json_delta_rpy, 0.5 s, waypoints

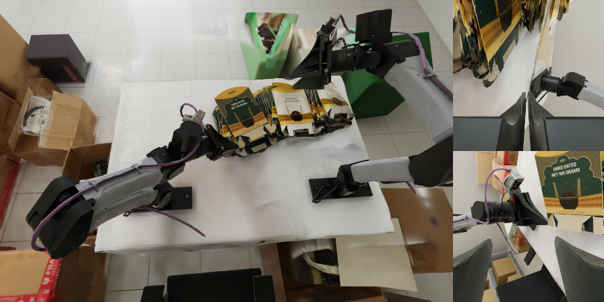R 250 -113 288, 25 88 -40, 21 -45 -87, 70. L 139 59 110, 47 -79 -39, 6 -41 91, 2. Camera -176 132 776, 41 -7 -91, -8 -100 4

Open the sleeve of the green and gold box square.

{"right": {"position": {"x": -0.1, "y": 0.0, "z": 0.1}}, "left": {"position": {"x": 15.2, "y": 5.6, "z": 66.2}, "rotation": {"roll": -1.5, "pitch": -0.4, "yaw": -17.5}, "grip": 0.00}}
